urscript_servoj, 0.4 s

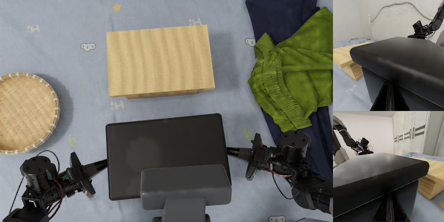R joints 15 74 -14 -39 46 -29, 236 -156 47, 33 86 -39, 92 -39 -9, 0. L joints -12 68 -15 -30 -43 31, 231 165 48, 37 -81 -44, -89 -45 8, 0. Camera 180 11 835, 22 -2 -97, -8 -100 0
servoj([0.2555, 1.2840, -0.2413, -0.6753, 0.8109, -0.4988]) # right
rq_move(255) # right
servoj([-0.2051, 1.1833, -0.2616, -0.5227, -0.7447, 0.5346]) # left
rq_move(255) # left

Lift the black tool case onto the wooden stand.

servoj([0.2797, 1.0660, -0.4870, -0.4420, 0.8654, -0.4108]) # right
servoj([-0.2099, 0.9850, -0.5097, -0.3026, -0.8233, 0.4527]) # left
